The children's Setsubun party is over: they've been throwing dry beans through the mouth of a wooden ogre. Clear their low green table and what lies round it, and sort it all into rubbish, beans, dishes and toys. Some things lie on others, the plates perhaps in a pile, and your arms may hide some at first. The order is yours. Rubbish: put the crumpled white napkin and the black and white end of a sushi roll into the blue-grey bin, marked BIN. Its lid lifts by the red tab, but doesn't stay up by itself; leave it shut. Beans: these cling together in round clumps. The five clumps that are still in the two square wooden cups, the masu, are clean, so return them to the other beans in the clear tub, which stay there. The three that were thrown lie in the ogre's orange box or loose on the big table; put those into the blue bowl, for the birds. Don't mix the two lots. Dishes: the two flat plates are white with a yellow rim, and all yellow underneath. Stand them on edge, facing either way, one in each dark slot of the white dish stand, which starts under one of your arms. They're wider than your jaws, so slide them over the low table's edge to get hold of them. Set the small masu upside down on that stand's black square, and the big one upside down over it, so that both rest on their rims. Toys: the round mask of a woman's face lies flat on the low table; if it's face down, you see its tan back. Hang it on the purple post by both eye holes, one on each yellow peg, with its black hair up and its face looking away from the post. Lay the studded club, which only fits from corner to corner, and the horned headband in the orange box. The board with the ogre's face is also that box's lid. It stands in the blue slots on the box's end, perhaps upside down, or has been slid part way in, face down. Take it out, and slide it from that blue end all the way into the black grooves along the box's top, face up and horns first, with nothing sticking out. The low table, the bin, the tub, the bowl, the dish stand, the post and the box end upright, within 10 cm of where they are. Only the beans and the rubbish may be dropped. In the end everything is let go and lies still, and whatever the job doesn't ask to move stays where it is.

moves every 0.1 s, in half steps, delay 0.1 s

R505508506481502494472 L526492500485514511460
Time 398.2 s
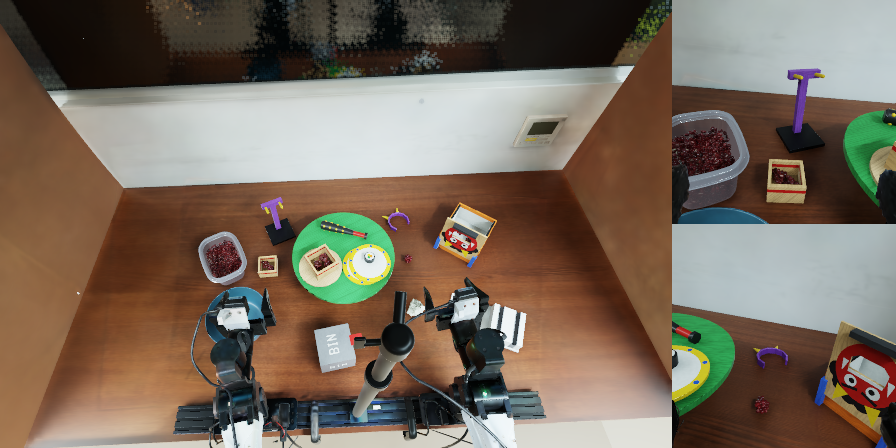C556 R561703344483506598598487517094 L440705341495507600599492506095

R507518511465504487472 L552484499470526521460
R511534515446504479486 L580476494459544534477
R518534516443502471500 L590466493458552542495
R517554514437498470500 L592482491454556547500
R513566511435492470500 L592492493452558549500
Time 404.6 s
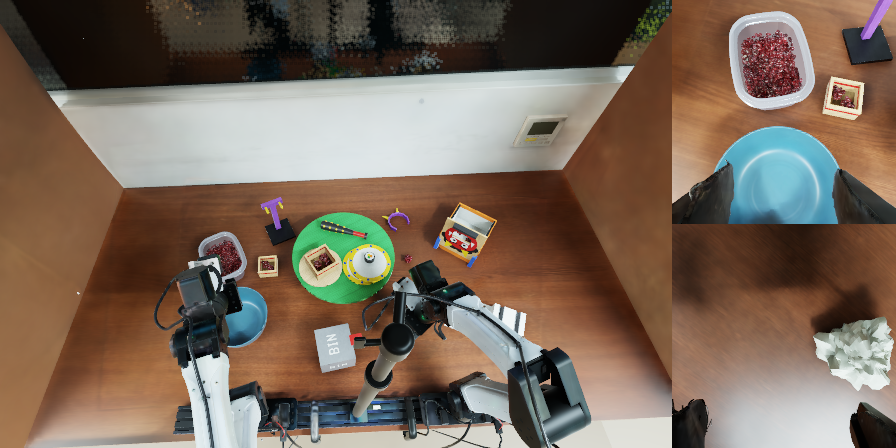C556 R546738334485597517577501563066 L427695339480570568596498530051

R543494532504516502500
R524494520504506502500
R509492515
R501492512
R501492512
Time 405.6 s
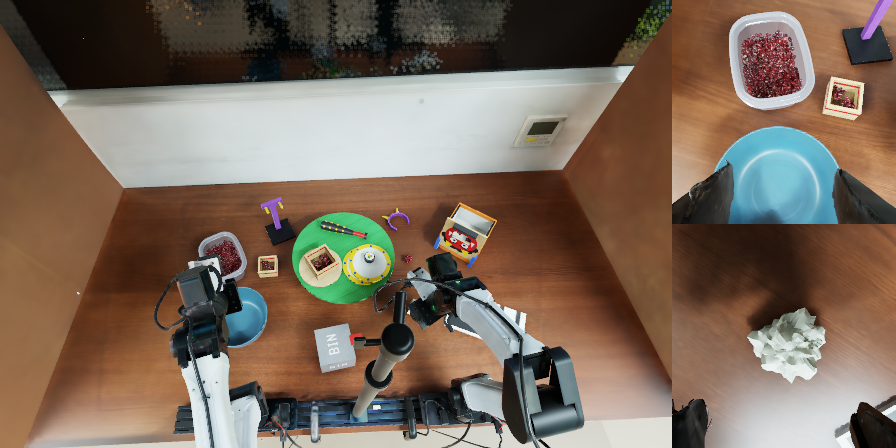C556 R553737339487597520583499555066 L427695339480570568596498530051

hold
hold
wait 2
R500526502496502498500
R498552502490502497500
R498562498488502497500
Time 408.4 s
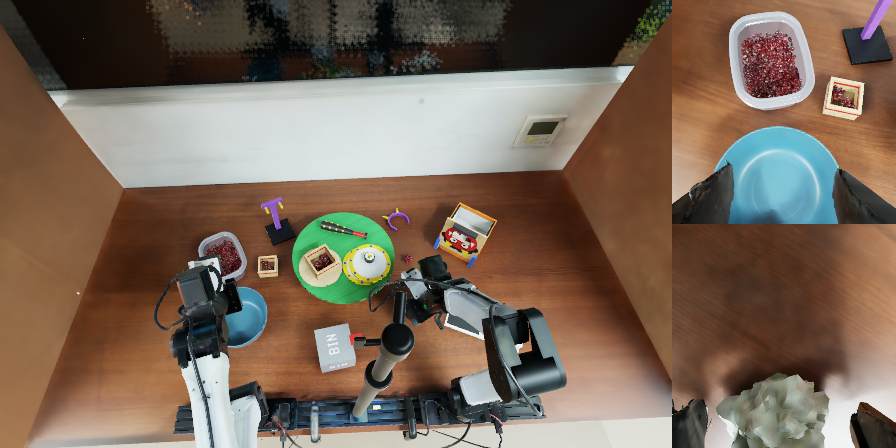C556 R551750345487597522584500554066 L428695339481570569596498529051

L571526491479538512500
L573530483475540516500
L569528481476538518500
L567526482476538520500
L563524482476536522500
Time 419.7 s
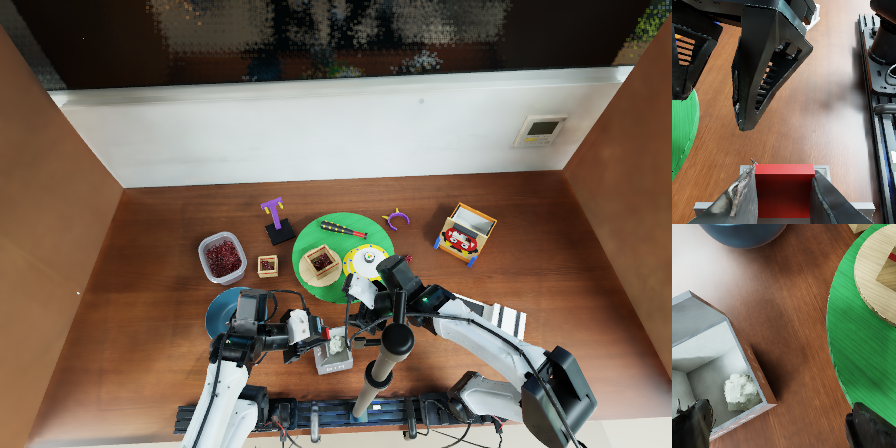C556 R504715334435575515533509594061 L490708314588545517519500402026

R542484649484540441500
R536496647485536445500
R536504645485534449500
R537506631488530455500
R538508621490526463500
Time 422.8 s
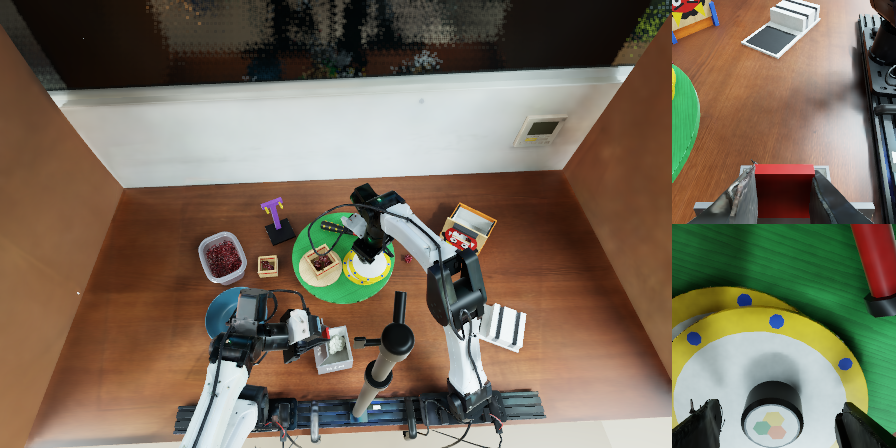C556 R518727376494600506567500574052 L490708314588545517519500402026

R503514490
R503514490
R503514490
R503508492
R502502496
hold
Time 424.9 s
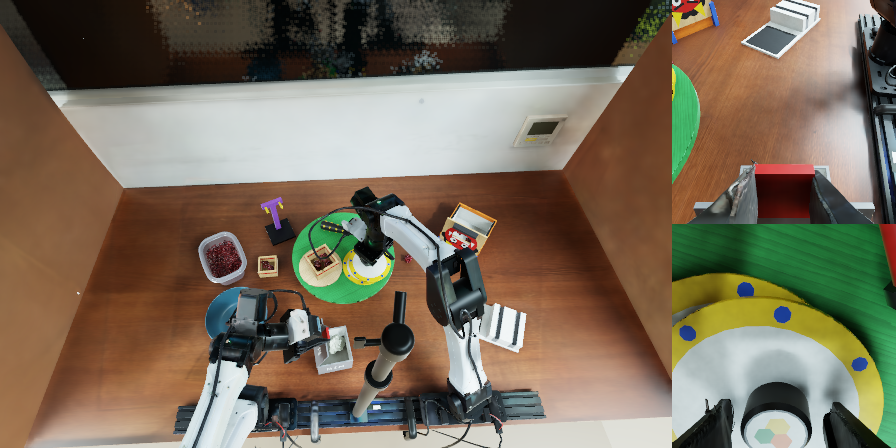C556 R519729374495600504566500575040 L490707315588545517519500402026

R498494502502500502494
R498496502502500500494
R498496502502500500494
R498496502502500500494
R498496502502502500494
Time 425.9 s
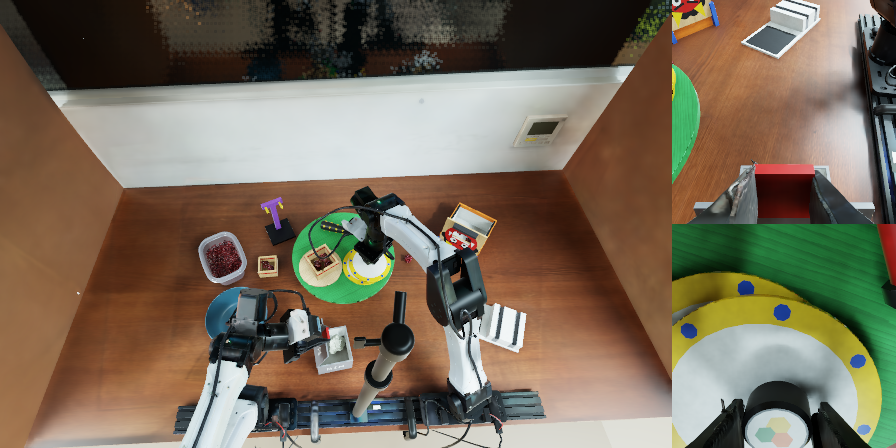C556 R519729374495600504566500575030 L490707315588545517519500402026

hold
hold
hold
hold
hold
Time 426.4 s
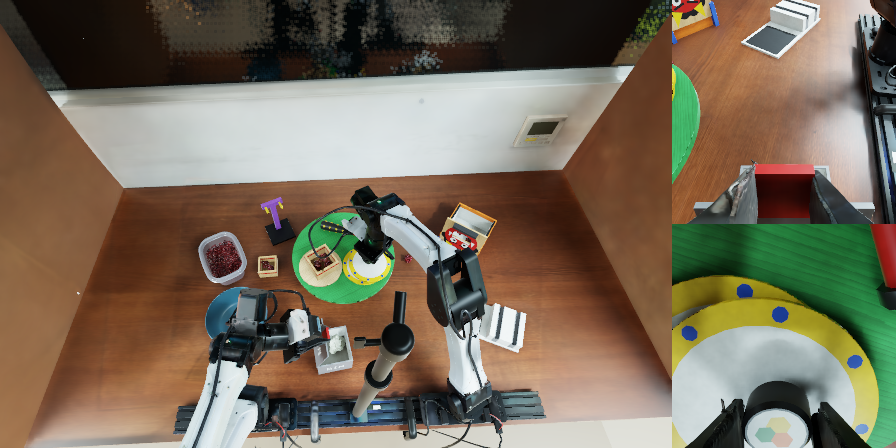C556 R519728375494600505567500574030 L490707315588545517519500402026

hold
R497468494502498502500
R495434492507496505500
R486412457516490519500
R479406424525482530500
R465430389526472538500
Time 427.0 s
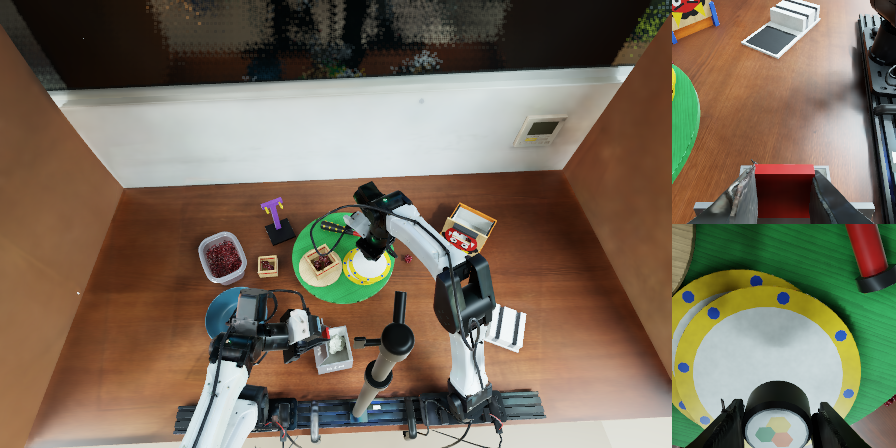C556 R519718372489599513566497575030 L490707315588545517519500402026

R450464376524464542500
R446502381516460539500
R449524382509458535500
R452534396505460532500
R454536402503462528500
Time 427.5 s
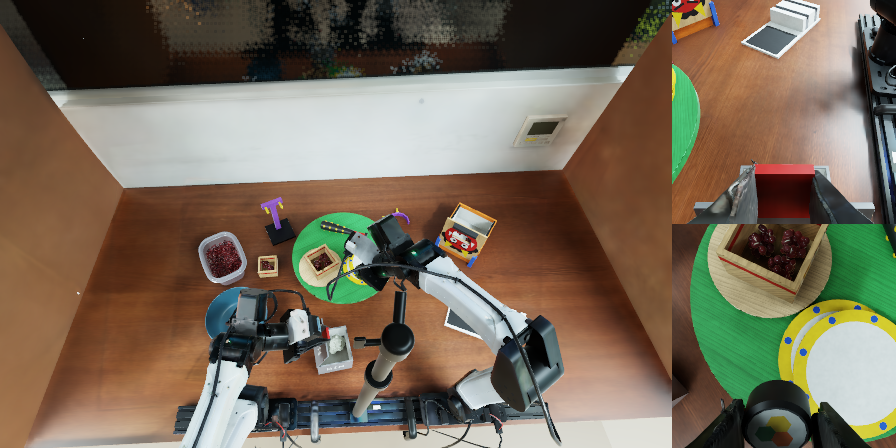C556 R510708353457585531552495585030 L490707315588545517519500402026

R459538411500464524500
R462538419500466522500
R466540423498468520500
R469542425498470518500
R473544424498470518500
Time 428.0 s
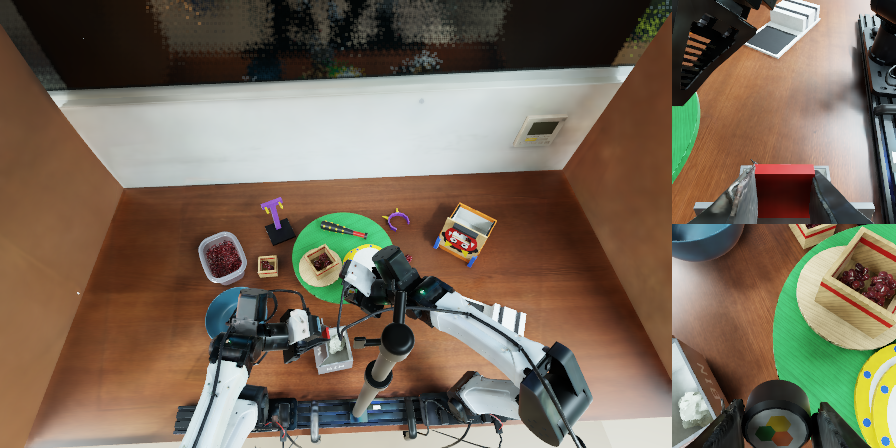C556 R502711339436571528536496593030 L490707315588545517519500402026

R475544424496470516500
R478546422494470517500
R480546422494470517500
R484554421491470513500
R488562421487470509500
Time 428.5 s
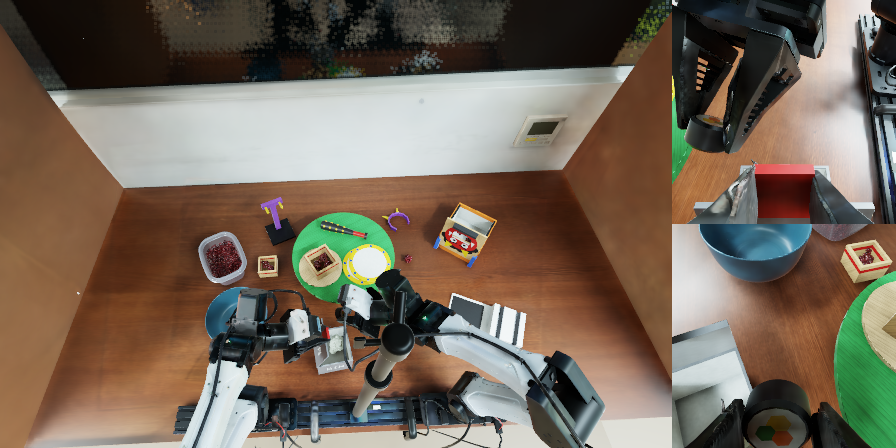C556 R497715328421559520522495598030 L490707315588545517519500402026

R493570428487474507500
R496574436486478505500
R496568454488482503500
R495558470490488501500
R498542478490490499500
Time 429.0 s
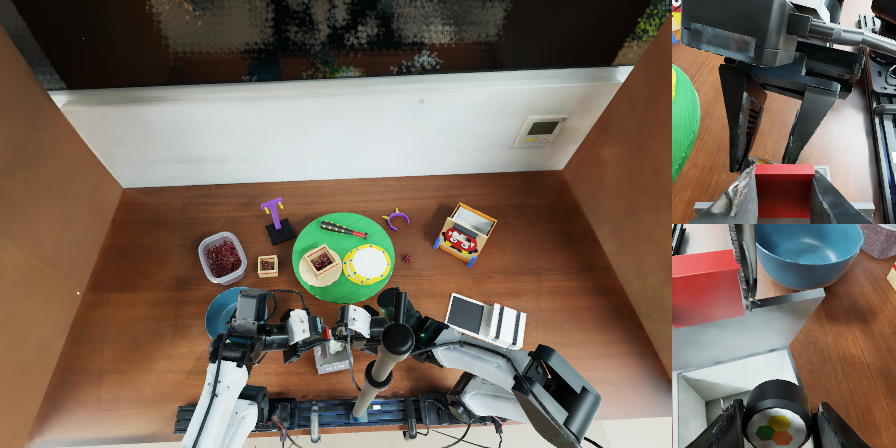C556 R494722320414550511510495599030 L490707315588545517519500402026

R502536478489492495500
R504534478489494495500
R504534480489494493500
R506534479489494493500
R506534481489494493500
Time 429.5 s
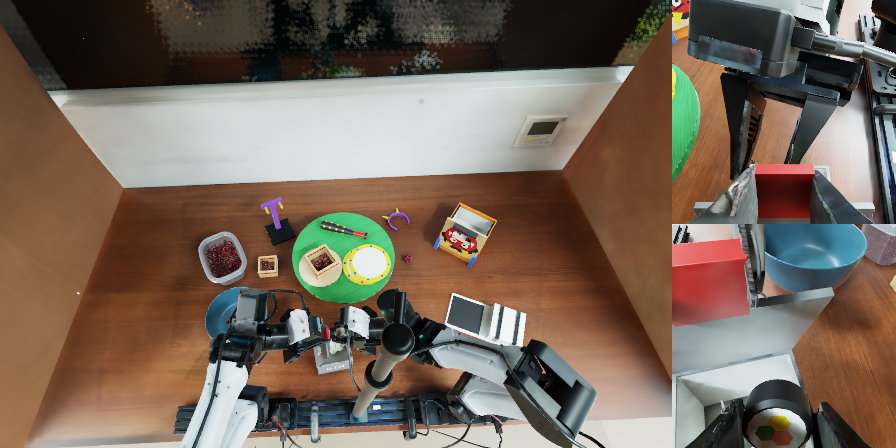C556 R494724319413548510509495600030 L490707315588545517519500402026

R504528484491496495500
R503516488494496497500
R499506494
hold
hold
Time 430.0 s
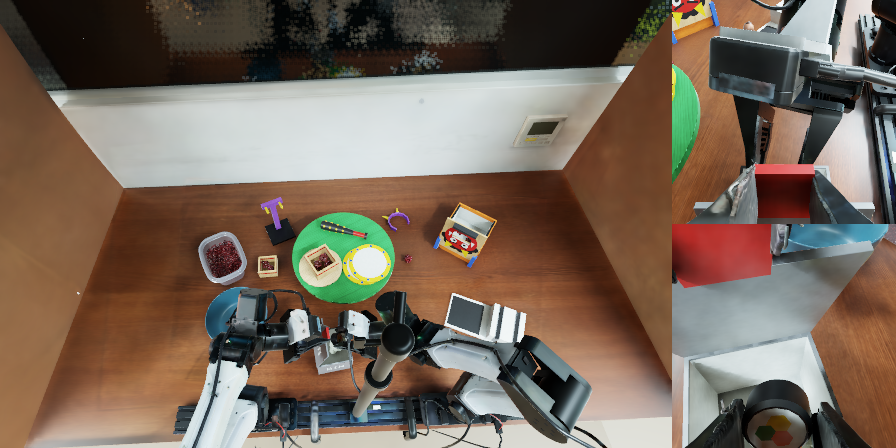C556 R494727317414551506506500600030 L490707315588545517519500402026

hold
R500500502500502500518
R500500502500502500518
R500500502500502500510
hold
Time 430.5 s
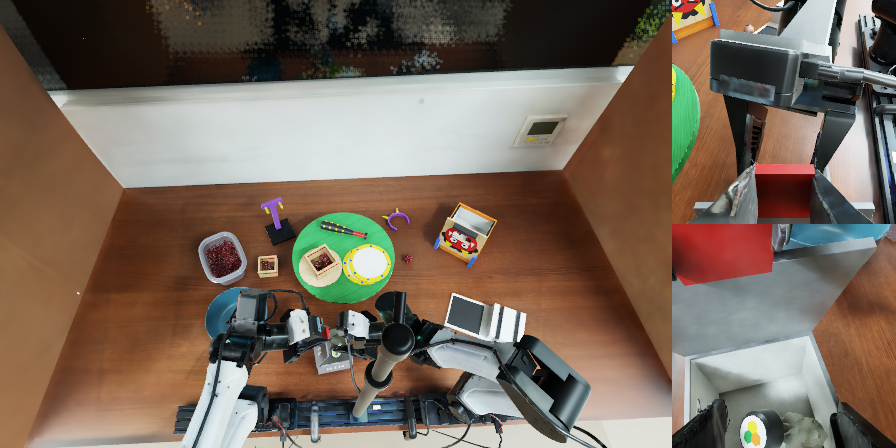C556 R494727317414551505506500600047 L490707315588545517519500402026

hold
hold
hold
hold
hold
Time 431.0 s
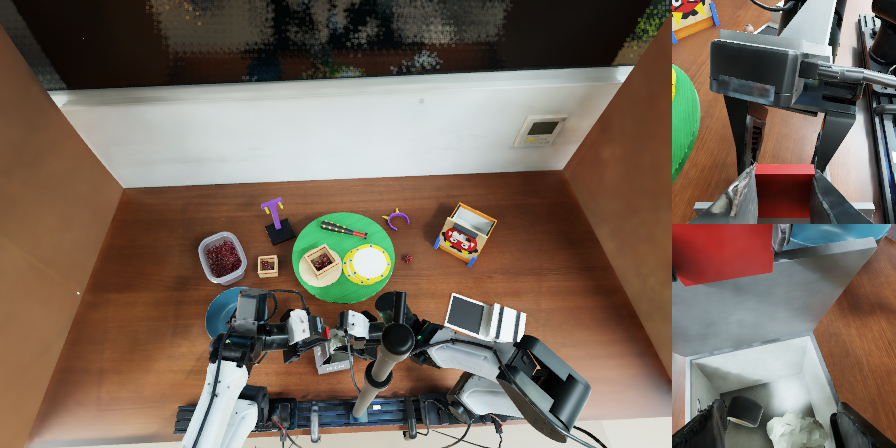C556 R494727317414551505506500600047 L490707315588545517519500402026

hold
hold
hold
hold
hold
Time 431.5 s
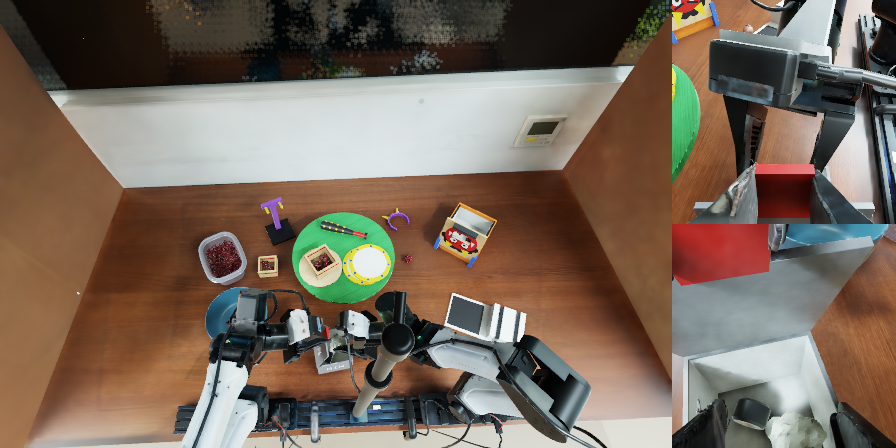C556 R494728317414551506507500600047 L490707315588545517519500402026

R498462504504500504500
R495426509507500507500
R507400515509506509500
R518382524509512511500
R562398542503534508500 L500498502
R598410563498552504500 L500496504
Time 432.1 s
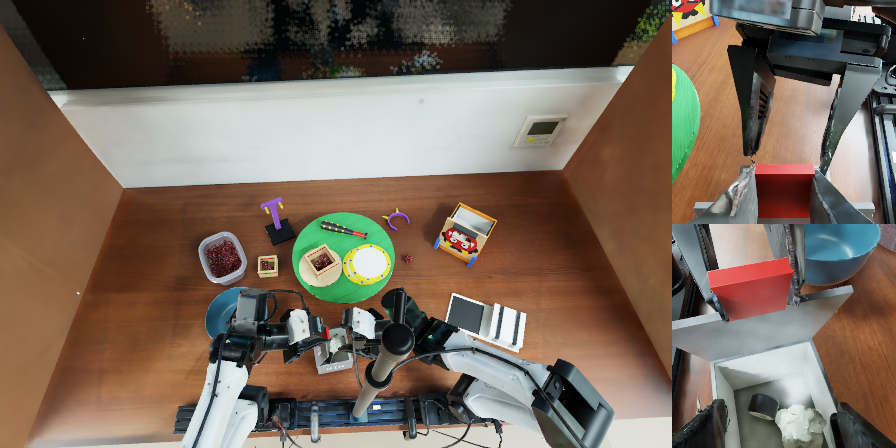C556 R499718316415553508510502599047 L490707315588545517519500402026

R618426583494568505500 L520502504496502520500
R623432591494576505500 L543510504492506543500
R629444590492582503500 L556524515490500563500
R633452588492584503500 L555542527487490576500
R638456579496586502500 L546560536488482584500
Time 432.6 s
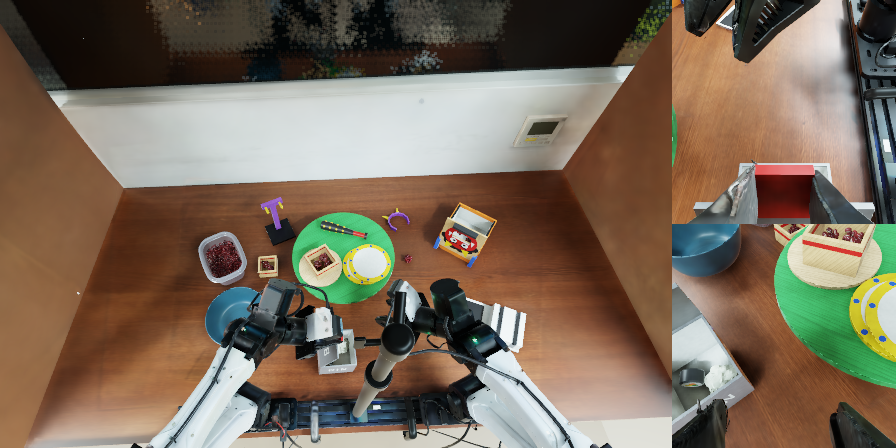C556 R525710330430557543557509582047 L499708313578562507509501400026

R643458571498586500500 L536568537490478589500
R650466554500588498500 L525574534492478589500
R655470543501590494500 L519574530494480589500
R655474525507590489500 L511574527498484583500
R654474513509588487500 L504570524499486576500
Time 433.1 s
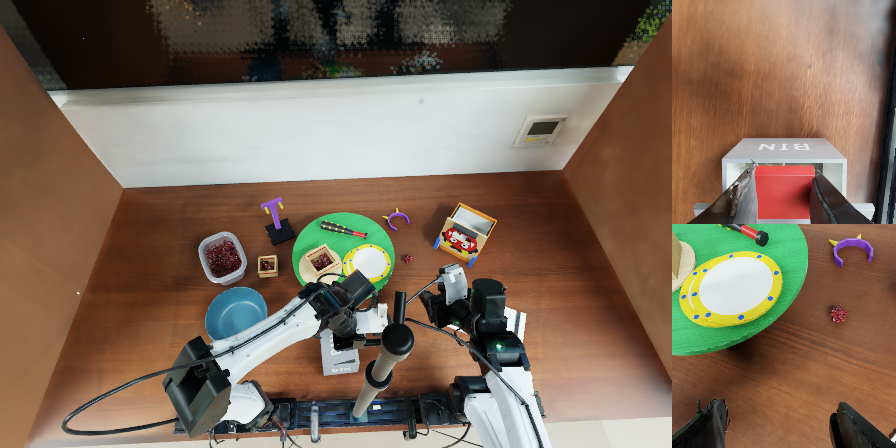C556 R554708341467560573593510535047 L509722316529596498512494401026

R639470501513578485500 L496556522504488562500
R624474490511570485500 L490544521507488552500
R597476487511558487500 L477534516506490546500
R581478486509550489500 L471528511506494542500
R555486489505534491500 L471520509505496532500
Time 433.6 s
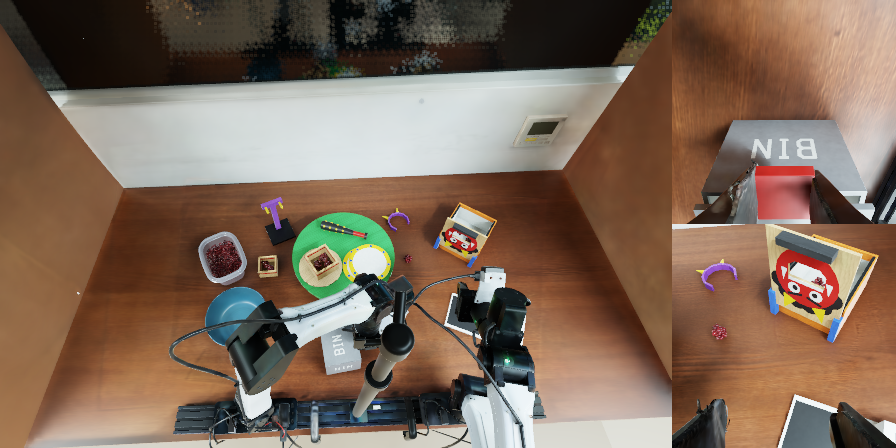C556 R577703342507554584600501491047 L511731318495600494518495402026

R537492492502522496500 L473512507506498522500
R524494496502512498500 L476506506506498516500
R516494496502508498500 L478506504506498516500
R510494497 L478506504505500514500
R508494497 L480506504505500514500
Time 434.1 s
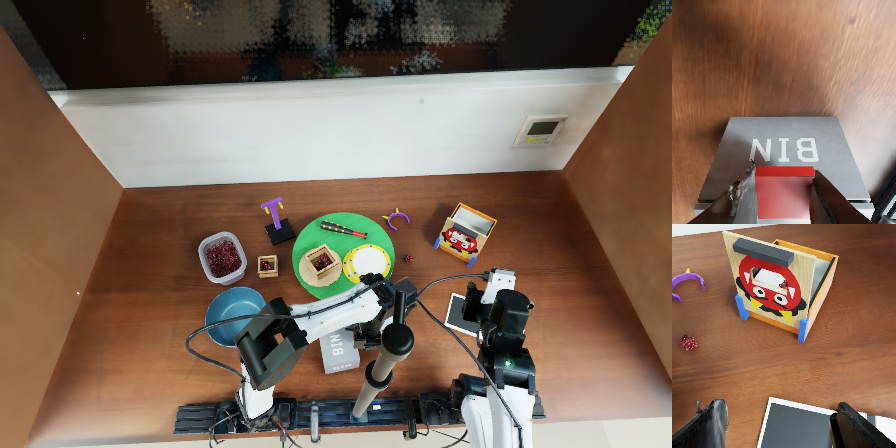C556 R582702341517553583598499481047 L510732318489599495519497402026

R506494497 L482506502503500512500
R504496500 L488506501503500508500
R504496500 L492504501
L496502500
L496502500
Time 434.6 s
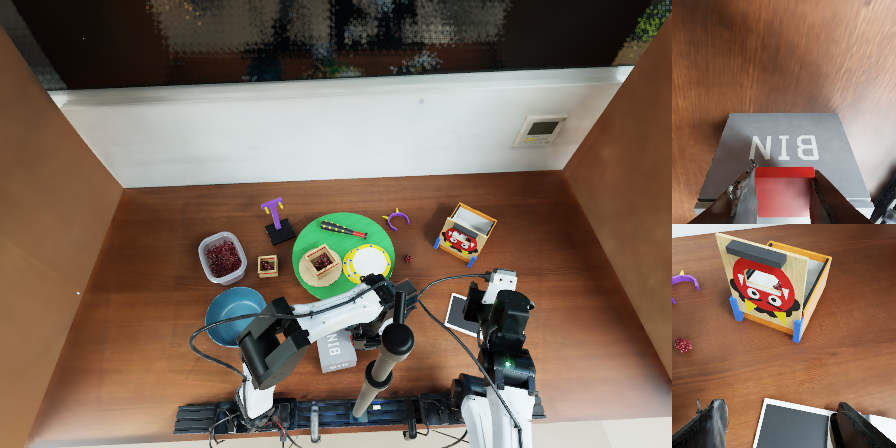C556 R583702341519553583598498479047 L508733319484599497520500402026

L496502500
L496502500
L496502500
L496502498
L496502498
L498502498
L498502498
L498502498
L498502498500500502518
L498502498500500502518
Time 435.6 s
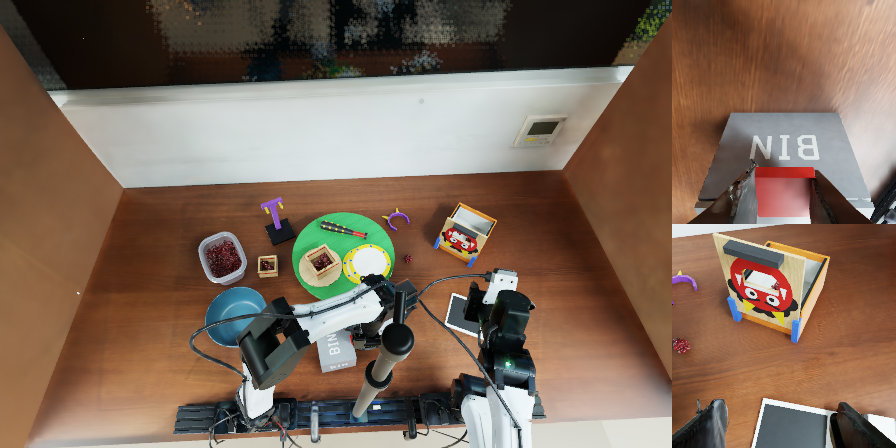C556 R583702341519553583598498478047 L508733319484599498520501402030

L500502496498500500510
L501502492
L503502492
L503502494
L503502494
L504500496
L504500496
L502500498
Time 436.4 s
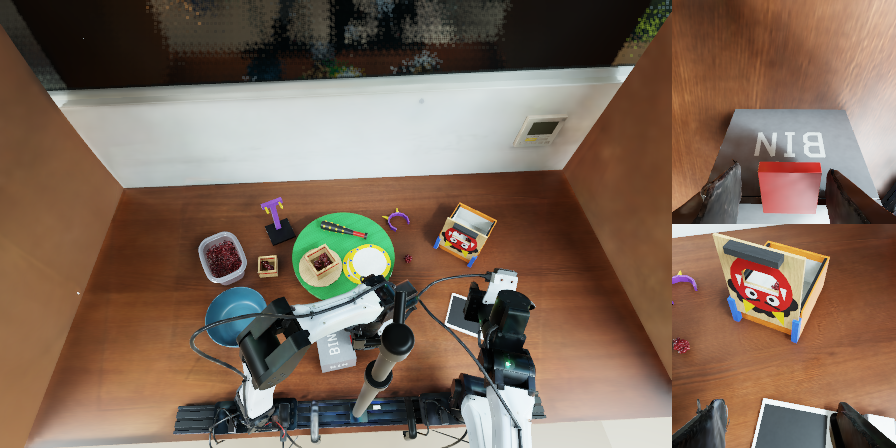C556 R583702341519553583598498478047 L508733319482598499519502402044

hold
hold
hold
hold
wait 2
L502476504504500496528
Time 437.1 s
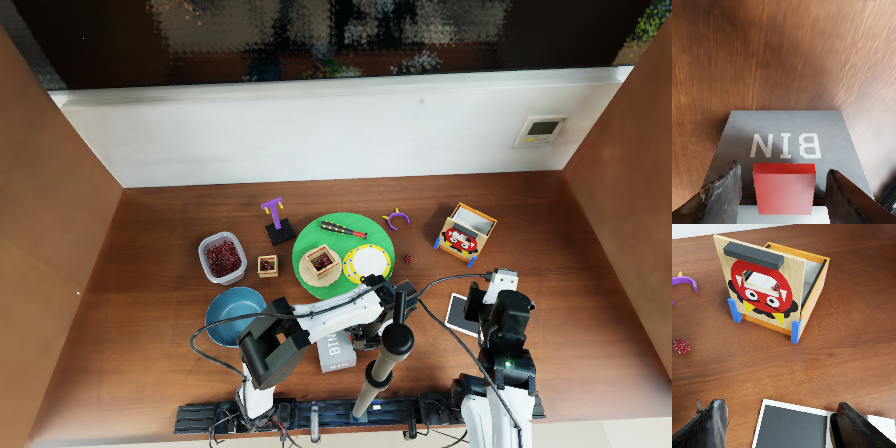C556 R583702341519552583598498478047 L508733319483598498519501402044

L505452508507500493528
L484428522527496485512
L463408538548494475500
L434406565567476465500
L416420588575462465500
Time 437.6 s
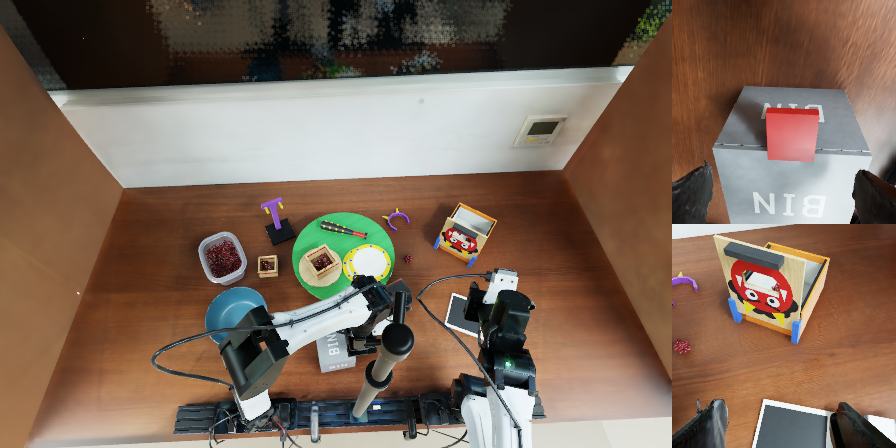C556 R583702341519552583598498478047 L504725319490599507521509403071

L392438611567438467500
L381448618557426470500
L371460619545416470500
L366468615537414466500
L364490609523414466500
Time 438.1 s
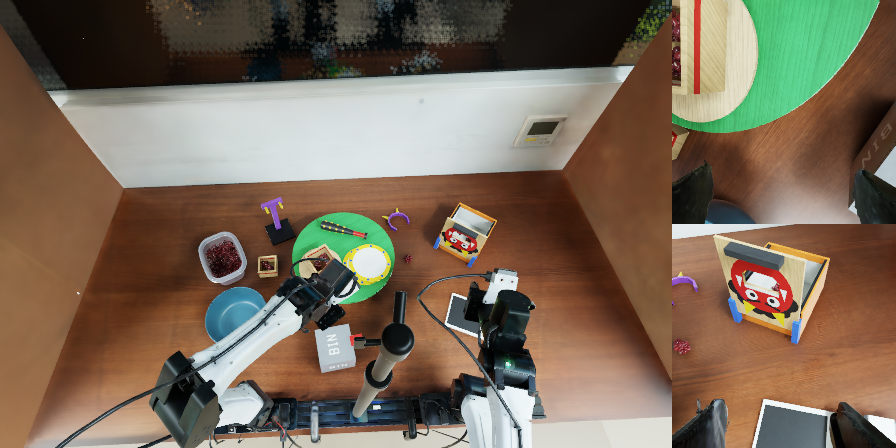C556 R583702341519552583598498478047 L483715341502590544564532430071

L367508603515416464500
L376530592510424459500
L384550585508430457500
L396574568506442459500
L411588557507450463500
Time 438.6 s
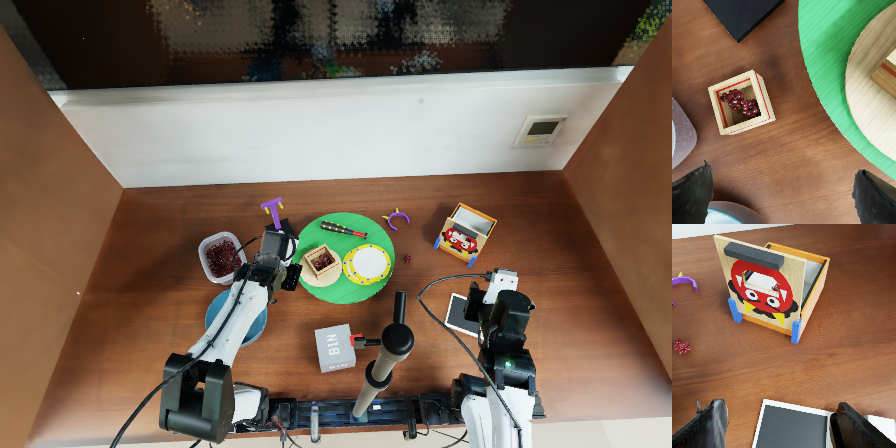C556 R583702341519552583598498478047 L454720364494584554596518481071

L441596532505464469500
L465596515506472475500
L485562509510480483500
L491532513515484489500
L493506513513488493500
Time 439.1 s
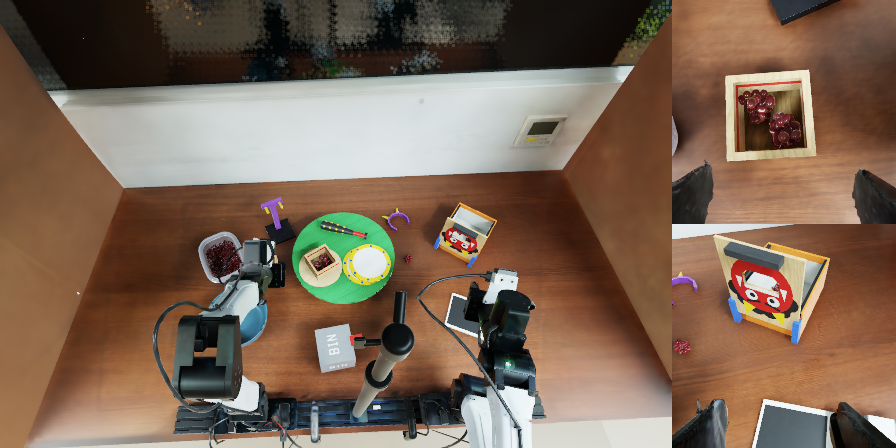C556 R583702341519552583598498478047 L445738371496582558600503503071

L491498507508492497500
L492498503504494498500
L490496505504496500500
L492496505
L490496505
